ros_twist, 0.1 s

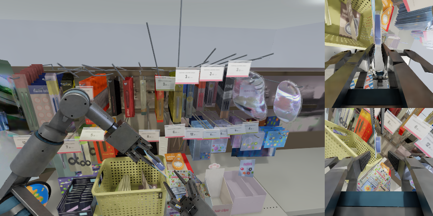R 494 -45 291, 91 40 -8, 37 -70 61, 49. L 529 23 342, 21 -59 -78, 35 -70 63, 18. Base. Camera 39 0 745, 94 -1 -34, -1 -100 2

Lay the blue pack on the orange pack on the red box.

right_twist: {linear: {x: 0.003, y: -0.003, z: 0.011}, angular: {x: -0.01, y: -0.04, z: 0.01}}
right_gripper: {position: 0.050}
left_twist: {linear: {x: 0.007, y: 0.000, z: 0.001}, angular: {x: 0.01, y: 0.02, z: 0.03}}
left_gripper: {position: 0.000}
cmd_vel: {linear: {x: 0.000, y: 0.000}, angular: {z: 0.00}}
